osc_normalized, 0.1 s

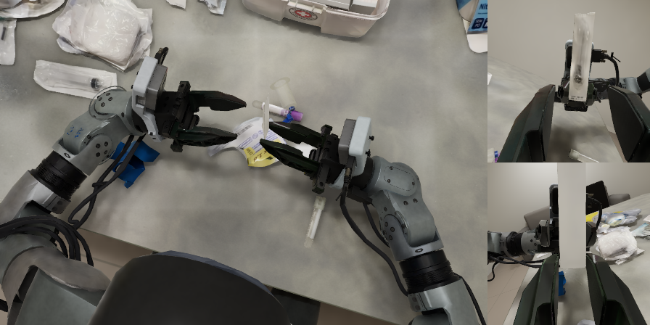R 235 8 154, 6 98 17, 93 0 -36, 18. L 237 57 168, 17 -93 33, -93 -5 36, 41. Camera 155 4 714, 7 5 -100, 31 -95 -2

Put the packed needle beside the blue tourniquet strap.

[-0.001, 0.003, 0.001, -0.001, -0.003, 0.002, 1.00, 0.000, 0.000, 0.003, 0.000, 0.000, 0.000, 0.02]
